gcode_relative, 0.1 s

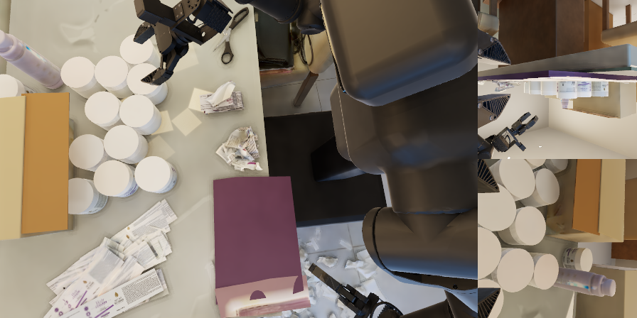R 484 -219 209, 81 13 -57, 16 -99 0, 108. L 40 362 11, 75 -66 -1, 1 -1 100, 40. Camera 249 165 880, -1 -17 -99, -100 7 0

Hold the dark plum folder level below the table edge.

T2 G91 G1 X0.4 Y-0.2 Z-0.8 A0.0 B0.0 C0.0 S39.9
